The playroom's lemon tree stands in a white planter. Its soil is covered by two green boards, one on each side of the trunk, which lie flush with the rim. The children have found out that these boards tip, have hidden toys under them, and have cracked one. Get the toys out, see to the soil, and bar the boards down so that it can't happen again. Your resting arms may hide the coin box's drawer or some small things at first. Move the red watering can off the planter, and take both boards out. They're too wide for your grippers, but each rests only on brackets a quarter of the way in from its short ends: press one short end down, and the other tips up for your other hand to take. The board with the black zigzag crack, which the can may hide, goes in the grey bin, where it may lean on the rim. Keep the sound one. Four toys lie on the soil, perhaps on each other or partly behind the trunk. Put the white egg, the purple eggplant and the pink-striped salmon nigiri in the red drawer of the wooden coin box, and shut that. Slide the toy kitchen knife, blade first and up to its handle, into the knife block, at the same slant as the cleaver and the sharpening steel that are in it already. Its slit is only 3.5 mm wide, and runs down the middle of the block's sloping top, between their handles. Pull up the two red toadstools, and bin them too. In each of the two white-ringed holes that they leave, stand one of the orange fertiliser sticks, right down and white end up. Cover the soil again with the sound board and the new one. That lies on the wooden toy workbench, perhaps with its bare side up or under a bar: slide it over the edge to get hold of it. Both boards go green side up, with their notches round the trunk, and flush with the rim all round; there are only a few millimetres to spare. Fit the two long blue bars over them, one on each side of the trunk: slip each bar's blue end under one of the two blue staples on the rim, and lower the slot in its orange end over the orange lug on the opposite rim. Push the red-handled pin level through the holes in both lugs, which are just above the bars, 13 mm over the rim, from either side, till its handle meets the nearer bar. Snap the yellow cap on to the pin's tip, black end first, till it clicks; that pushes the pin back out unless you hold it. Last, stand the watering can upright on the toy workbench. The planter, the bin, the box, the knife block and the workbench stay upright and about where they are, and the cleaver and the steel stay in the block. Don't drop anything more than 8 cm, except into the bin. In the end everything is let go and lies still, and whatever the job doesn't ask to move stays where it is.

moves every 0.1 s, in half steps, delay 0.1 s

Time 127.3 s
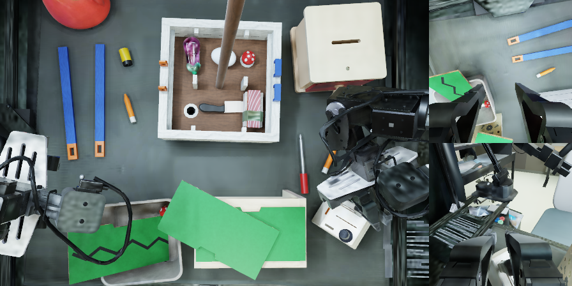C588 R572627218542531415590497544011 L437625237501600499516501599041

R503500503502492501500
R502498501500492503500
R502498501500492503500
R500498503499494502500
R500500503502494501500
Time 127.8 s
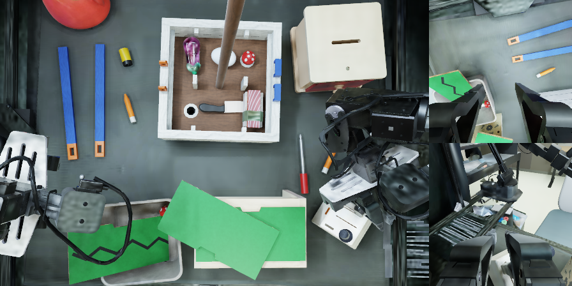C588 R573627219546531417588497547011 L437625237501600499516501599041

hold
hold
R496498502
R496498502
hold
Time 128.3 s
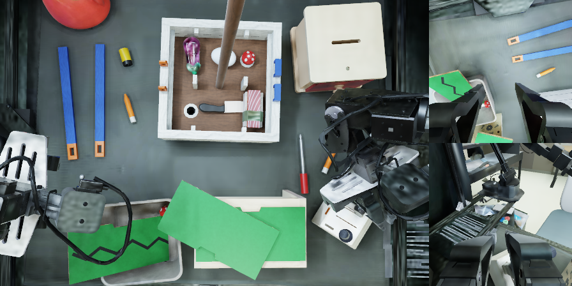C588 R574627219547531417587497548011 L437625237501600499516501599041

hold
hold
hold
R498504499
R500508500
R500510500
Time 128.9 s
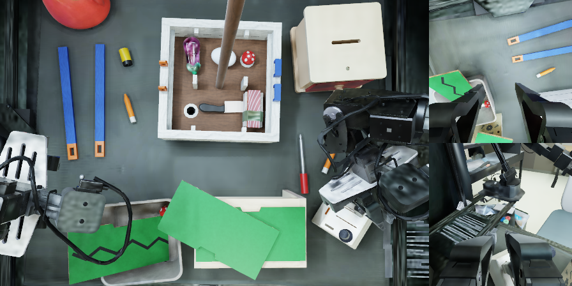C588 R573628219547532418587497549011 L437625237501600499516501599041

R500512500
R500512500
R501512498
R503514500
R504514498
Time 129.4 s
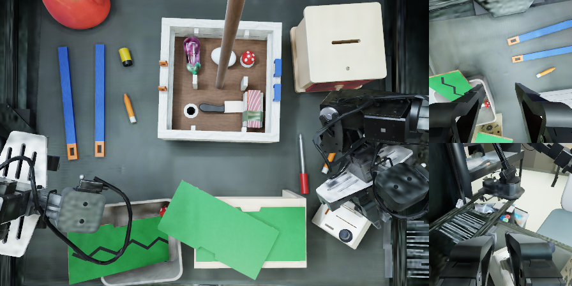C588 R573629219547532418587498549011 L437625237501600499516501599041

R504514498
R507514498
R507514498
R507516498
R507514498
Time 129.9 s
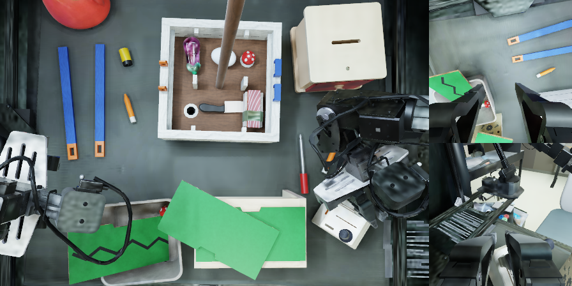C588 R572631219547532418587499549011 L437625237501600499516501599041

R508514499
R508514499
R510514501
R508514499
R508514499
R508514499
R510514501
R507514501
R508514499
R508514499
R510514501
R510514501
R510506501
R508496499
R508492499
R508488499
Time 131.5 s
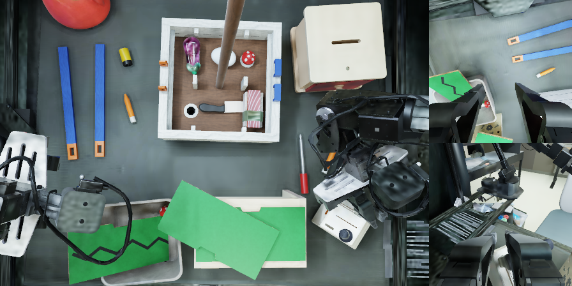C588 R572631219547531418587499549010 L437625237501600499516501599041

R508486499
R507484501
R507488501
R508490499
R508492499
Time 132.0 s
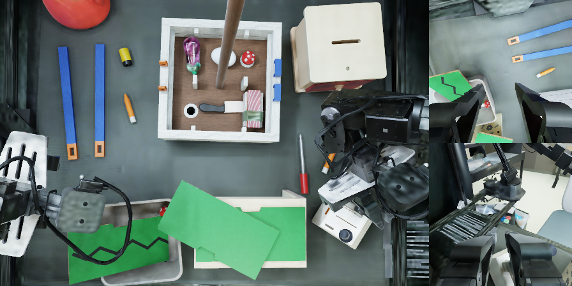C588 R573628219548531418587498550010 L437625237501600499516501599041

R510494501
R513498500
R514500502
R513500500
R510500501
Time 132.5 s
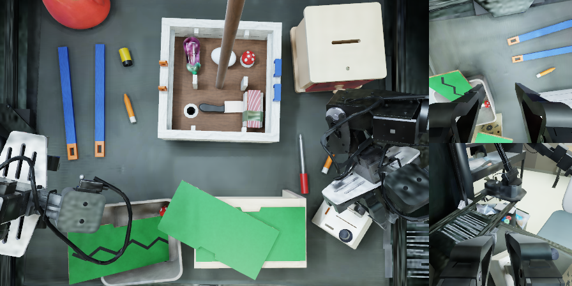C588 R575627219548532418586498550010 L437625237501600499516501599041

R507500501
R506500502
R506500502
R504500501
hold
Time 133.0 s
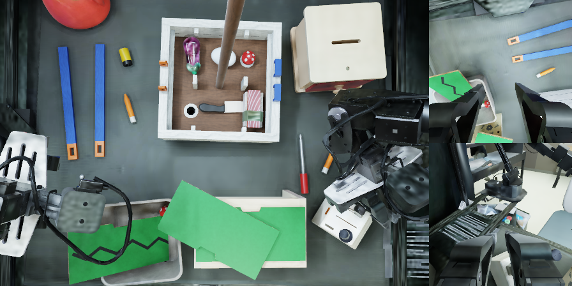C588 R575627219548532418586498550010 L437625237501600499516501599041

hold
hold
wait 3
R500504500
R500508500
R500512500
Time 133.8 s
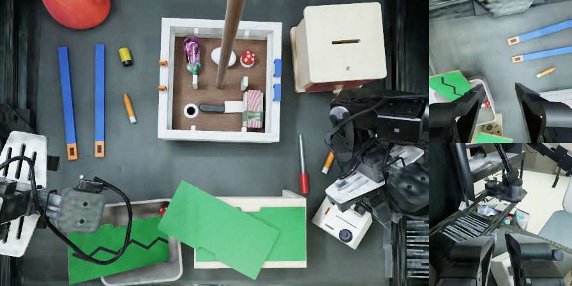C588 R576627219548532418587498550010 L437625237501600499516501599041

R499514502
R499514502
R498514499
R498514499
R500514500
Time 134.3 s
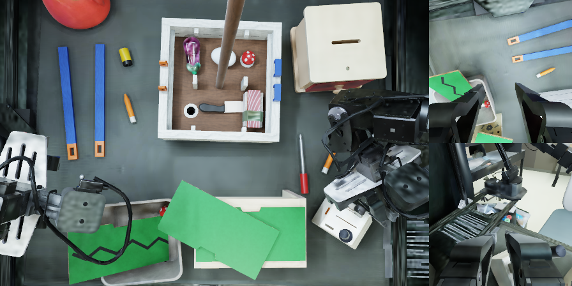C588 R576629219547532418587497549010 L437625237501600499516501599041

R500512500
R500514500
R500514500
R500514500
R500510500
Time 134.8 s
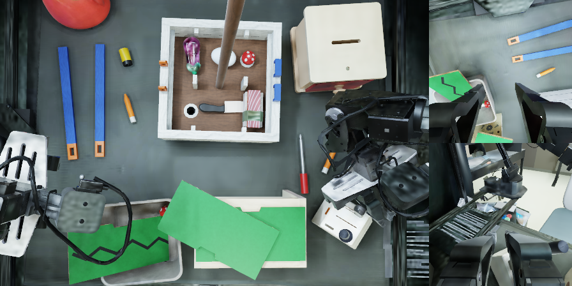C588 R576632219547532418587498549010 L437625237501600499516501599041

R500508500
R500506500
R498504499
R500504500
R500504500
R500504500
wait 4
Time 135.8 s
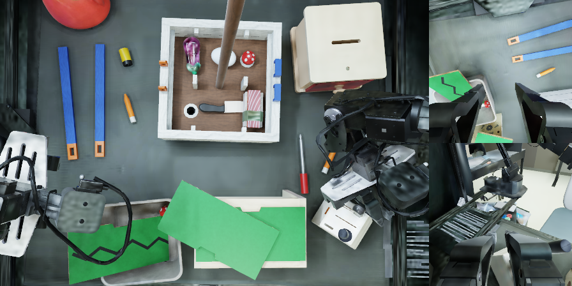C588 R576633219547532418587497549010 L437625237501600499516501599041

hold
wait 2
R498482499
R497464500
R488464487
R475476474
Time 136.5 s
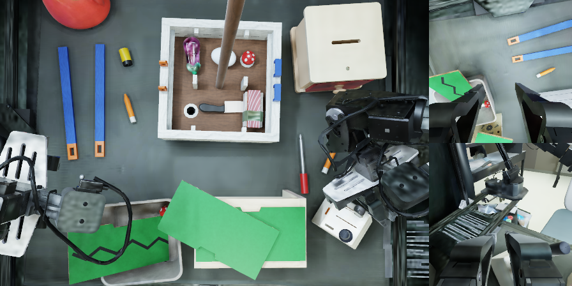C588 R576630219548531418587496549010 L437625237501600499516501599041

R470486467
R472490468
R474492472
R475494476
R480494480
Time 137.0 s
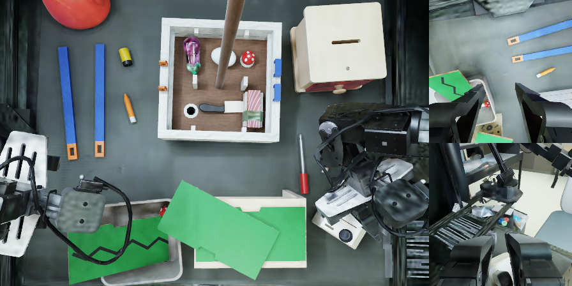C588 R572628214548531418587497549010 L437625237501600499516501599041

R480494483
R483494486
R486494485
R486494485
R488494487
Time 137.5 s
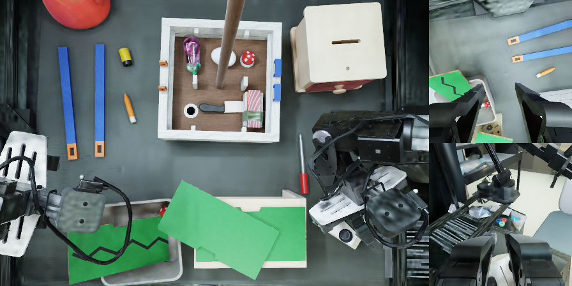C588 R570628211547531418587497549010 L437625237501600499516501599041

R486492488
R486492488
R488492490
R491494492
R494494495
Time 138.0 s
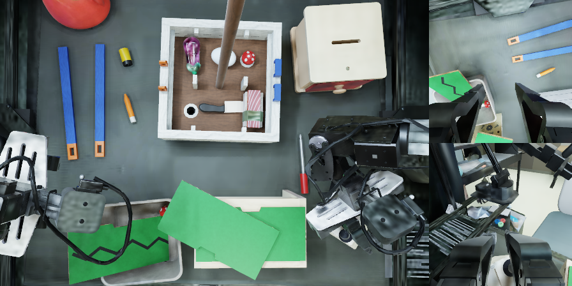C588 R568628209548531418587497549010 L437625237501600499516501599041

R493494496
R493494496
R494494498
R493494496
R493494496
R493494496
R494494498
R493494496
R493494496
R493494496
R493494496
R495494496
R495496496
R498496499
R498496499
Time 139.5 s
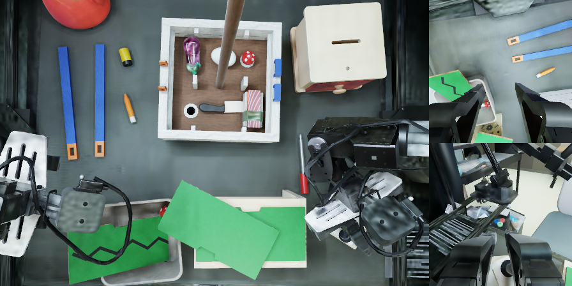C588 R568628209547532418587497549010 L437625237501600499516501599041

R497496500
R498496499
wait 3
R497496500
hold
R498502499
R500506500
R500508500
R500510500
R500512500
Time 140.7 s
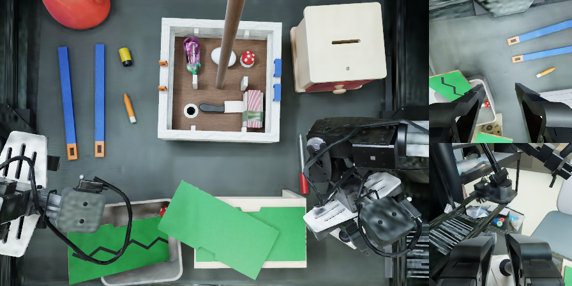C588 R567628208547532418587497549010 L437625237501600499516501599041

R503514500
R504514501
R506514500
R507514501
R508516499
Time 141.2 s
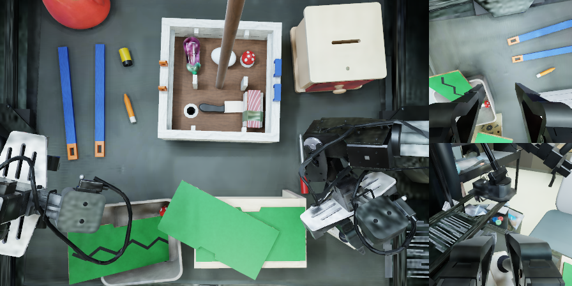C588 R566630208547532418587498549010 L437625237501600499516501599041

R507516501
R507520501
R507520501
R507518501
R509518502
R509518502
R509518502
R510518501
R509518502
R509518502
R510518501
R509518502
R509518502
R509518502
R509518502
R509518502
R507518501
R510502501
R508488499
R503482497
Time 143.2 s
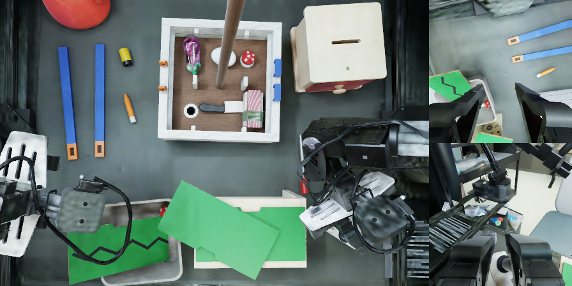C588 R566630208547531417587498549011 L437625237501600499516501599041

R499480492
R492484488
R486490485
R486494488
R486498488
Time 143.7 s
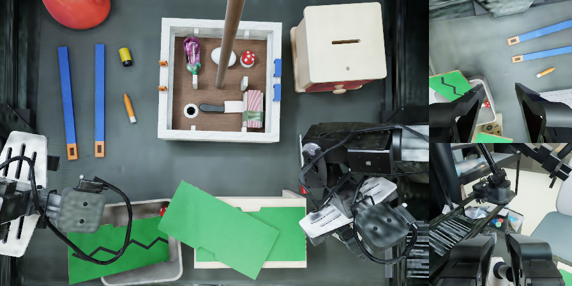C588 R565627206547532418587497549011 L437625237501600499516501599041

R488500490
R489500491
R489500491
R491500492
R489500491
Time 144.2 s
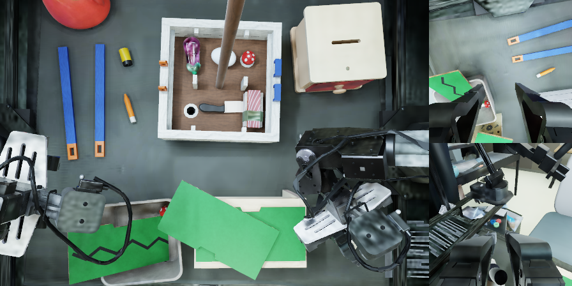C588 R563628204547532418587497549011 L437625237501600499516501599041

R491500492
R494500495
R497498497
R497498500
R497500500
hold
R498504499
R498508499
R498510499
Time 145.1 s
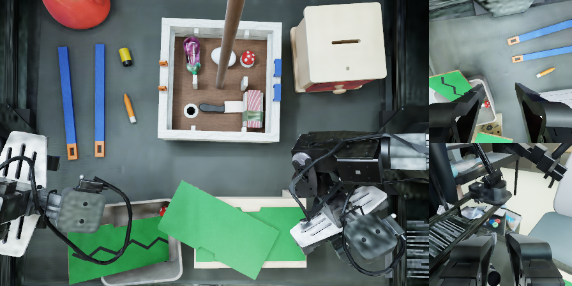C588 R562628203547532418587497549011 L437625237501600499516501599041

R500510500
R500510500
R503512500
R503514500
R504514501
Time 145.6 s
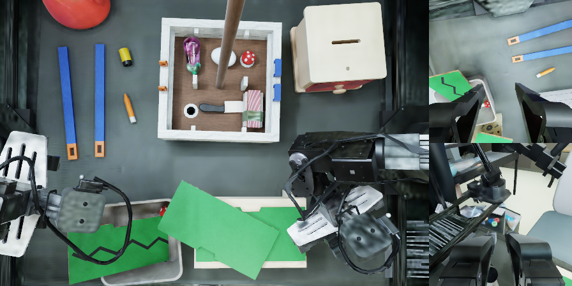C588 R561630203547532418587497549011 L437625237501600499516501599041

R507514501
R507518501
R506520502
R506524502
R507522504
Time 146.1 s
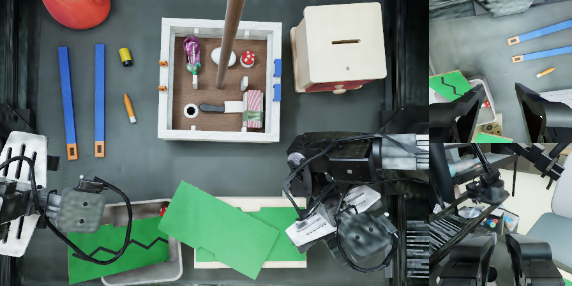C588 R560630203546531417588499548011 L437625237501600499516501599041

R509522505
R509522505
R509522505
R509522505
R509522505
R509522505
R509522505
R509524505
R509522505
R509522505
R509522505
R509522505
R509522505
R510504506504496498490
R510486506504496498490
R508484525509498502500
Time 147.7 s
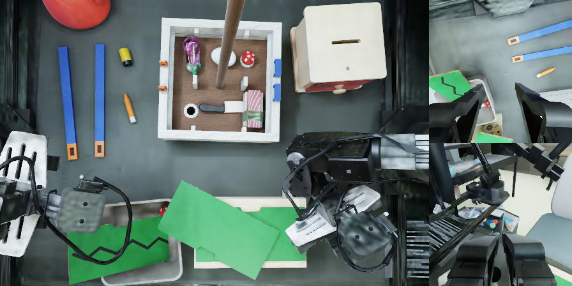C588 R561630203547530417587498549001 L437625237501600499516501599041

R501484545513500506500
R493488557516500511500
R491494563516502511500
R493496554515500510500
R494496550513500509500
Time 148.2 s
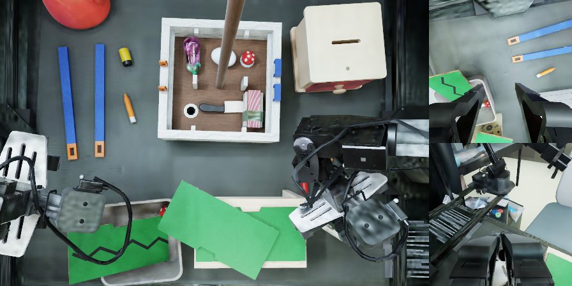C588 R561628212547540421587497550000 L437625237501600499516501599041

R495496543511502509500
R496496539509502508500
R495496533509500508500
R497498529508500507500
R495496525505500507500
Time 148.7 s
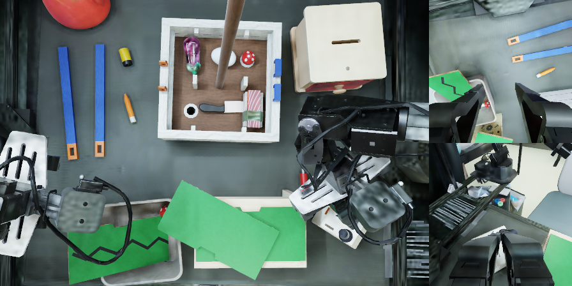C588 R560628219545548425587496550000 L437625237501600499516501599041

R496496523505500507500
R496496520505500507500
R497496519503502505500
R498496517503502505500
R498496517503500505500
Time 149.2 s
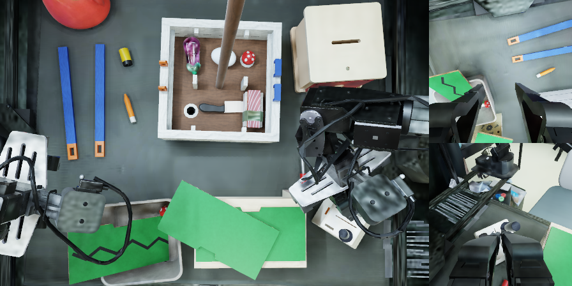C588 R559628223544551426587496549000 L437625237501600499516501599041

R497496516503500505500
R496496517503500505500
R498496514
R499496510
R499496507
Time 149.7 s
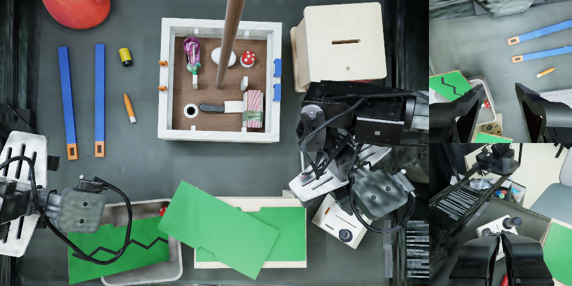C588 R559628225544553427587496549000 L437625237501600499516501599041

R498496506
R498496506
R499496504
R500496503
R500496503
R499498504
R499498504
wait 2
R500502503
R502506501
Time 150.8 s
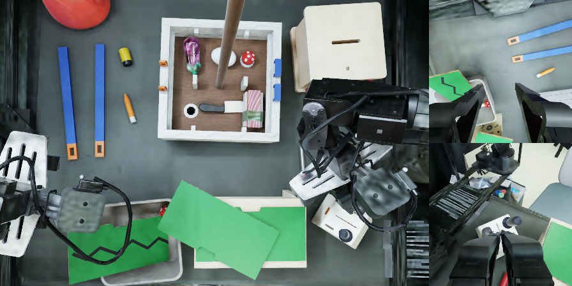C588 R559628225543553427587497549000 L437625237501600499516501599041

R500510500
R502512501
R503514500
R504516501
R506518500
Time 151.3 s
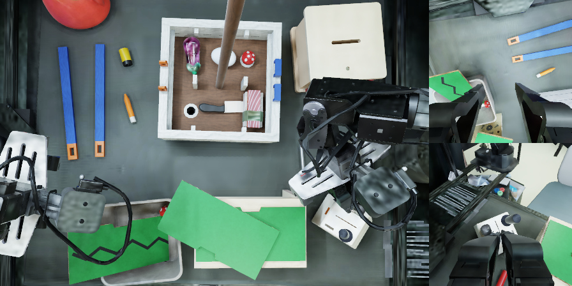C588 R558629226542555427587499549000 L437625237501600499516501599041

R507520498
R507518498
R507518498
R506518500
R506520500
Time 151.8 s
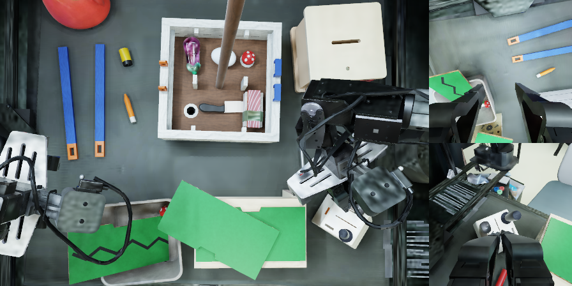C588 R558631226542555427587499549000 L437625237501600499516501599041

R507516498
R507512498
R507510498
R508510499
R508510499
R508510499
R507508498
R507508498
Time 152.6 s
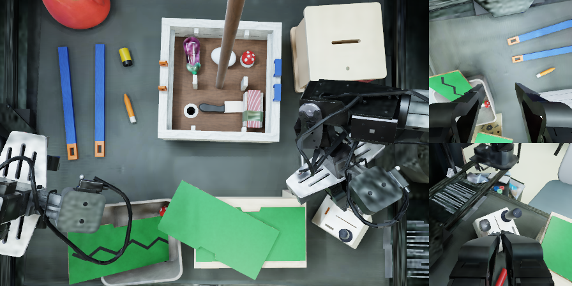C588 R558632226542555427587499549000 L437625237501600499516501599041

R506506500
R506506500
R504506498
R504506498
R503506500
R504506498
R506504500
R506504500
R504504498
R506504500
R508488497
R511474496
R526472482491500495500
R539480467485500493500
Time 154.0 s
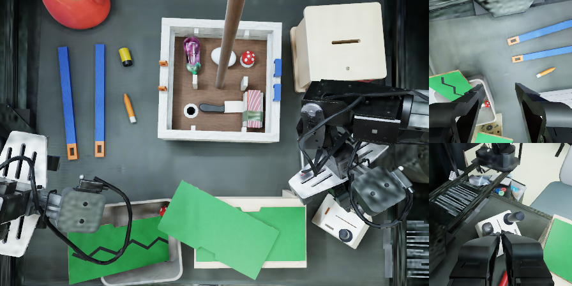C588 R560630225543553427587498550000 L437625237501600499516501599041

R545490460485500490500
R546496458485500490500
R541498461487498491500
R537498466487498491500
R532498472488500492500
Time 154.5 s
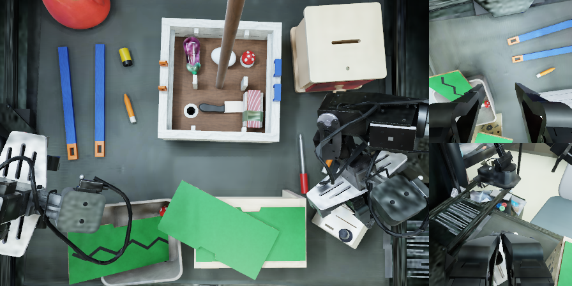C588 R567628218545543422587498549000 L437625237501600499516501599041

R529498475490500494500
R525500480492498493500
R523500480494498495500
R520500483494498495500
R519500484495498496500
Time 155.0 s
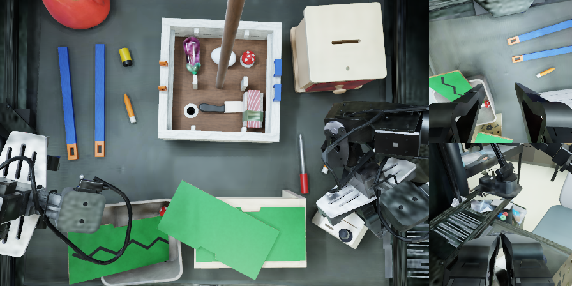C588 R572628215546537419587498549000 L437625237501600499516501599041

R515500486
R515500486495498496500
R516500487495498496500
R513500488
R515500489495498496500
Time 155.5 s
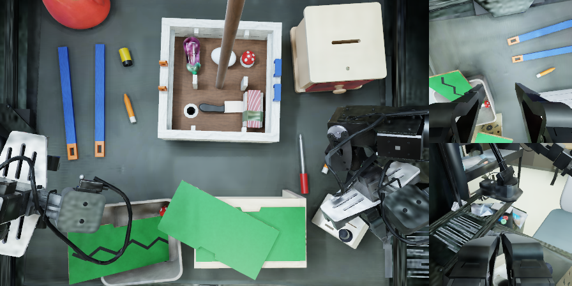C588 R574628213546534418587498549000 L437625237501600499516501599041

R515500489495498496500
R511500491
R509500492
R508500494
R510502495
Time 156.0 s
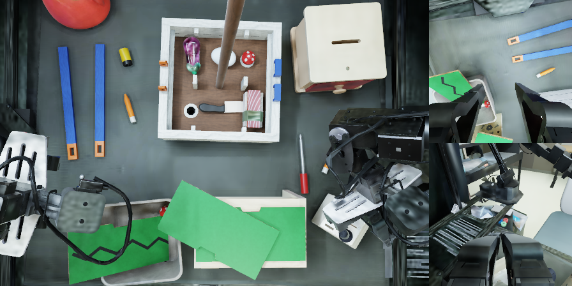C588 R575627212547532418587498549000 L437625237501600499516501599041

R508502497
R507500495
R507500495
R510500495
R510500495
R507502495
R507502495
R507502495
R507502495
R511502493
R512502492
R508502494
R505502497
R500500500
R497498503
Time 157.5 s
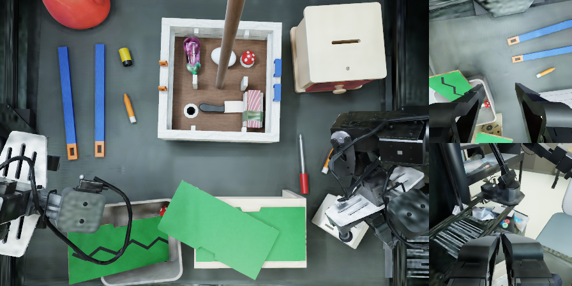C588 R576628211548531418587497549000 L437625237501600499516501599041

hold
hold
hold
R496500502
R496500502
R496500502
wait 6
R500504500
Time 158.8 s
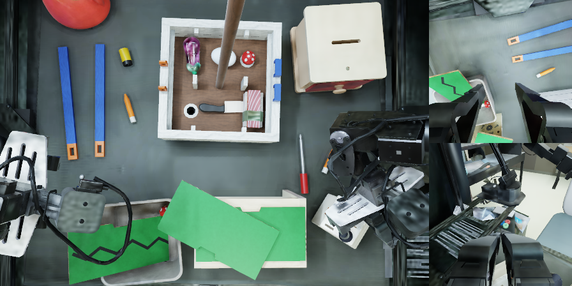C588 R576628211548531418587497550000 L437625237501600499516501599041

R500508500
R500510500
R500510500
R501512498
R503512500
R504512498
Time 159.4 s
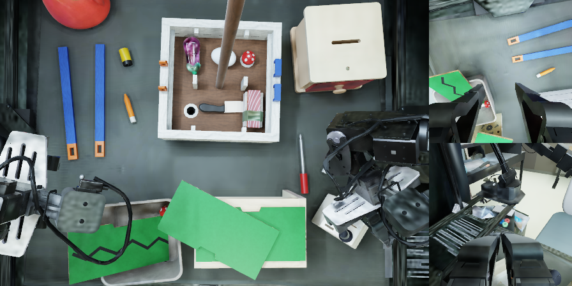C588 R575629211548532418587498550000 L437625237501600499516501599041

R504512498
R507514498
R506514500
R507514498
R507514498
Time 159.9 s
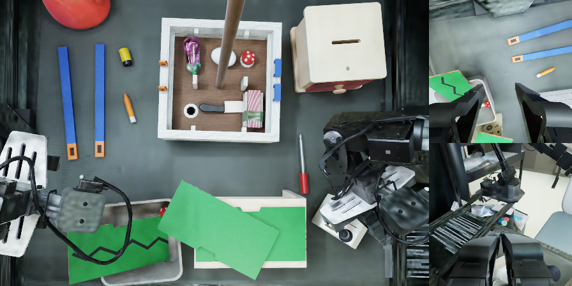C588 R575631211548532418587499550000 L437625237501600499516501599041

R508514499
R508512499
R508512499
R510512501
R508512499
R508512499
R508512499
R508512499
R508512499
R510512501
R508512499
R508512499
R510512501
R508512499
R510514501
R508494499
R507474498
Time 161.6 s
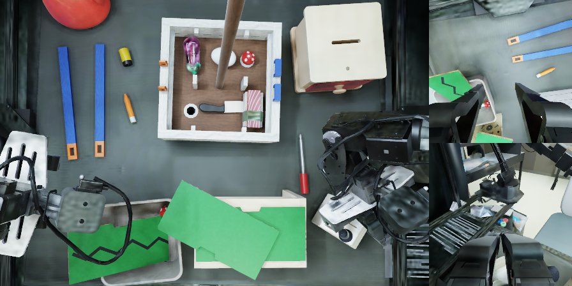C588 R574631211548531418587500550000 L437625237501600499516501599041

R492476485
R472480471
R465490464
R465496464
R469498471
